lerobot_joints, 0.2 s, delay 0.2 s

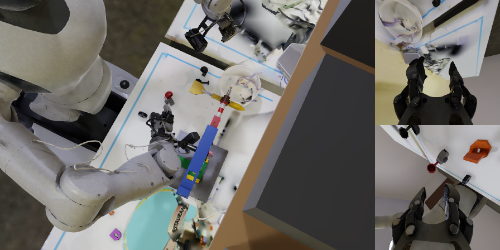R joints 10 -76 -58 -85 105 -8 43, 268 47 117, -40 77 -49, -37 -63 -68, 42. L joints -67 -51 78 -123 46 -44 -26, 347 343 257, 13 24 -96, -87 49 1, 57. Camera 508 -254 1199, -13 26 -96, 90 44 0
{"right_j1.pos": 10.5, "right_j2.pos": -76.4, "right_j3.pos": -58.0, "right_j4.pos": -85.2, "right_j5.pos": 104.6, "right_j6.pos": -8.1, "right_j7.pos": 43.5, "right_grip.pos": 35, "left_j1.pos": -67.2, "left_j2.pos": -51.3, "left_j3.pos": 78.2, "left_j4.pos": -122.6, "left_j5.pos": 45.9, "left_j6.pos": -43.6, "left_j7.pos": -25.7, "left_grip.pos": 47}

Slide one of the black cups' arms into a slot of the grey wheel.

{"right_j1.pos": 8.6, "right_j2.pos": -78.7, "right_j3.pos": -57.0, "right_j4.pos": -82.1, "right_j5.pos": 104.4, "right_j6.pos": -8.6, "right_j7.pos": 43.4, "right_grip.pos": 36, "left_j1.pos": -67.2, "left_j2.pos": -51.3, "left_j3.pos": 78.2, "left_j4.pos": -122.6, "left_j5.pos": 45.9, "left_j6.pos": -43.6, "left_j7.pos": -25.7, "left_grip.pos": 48}
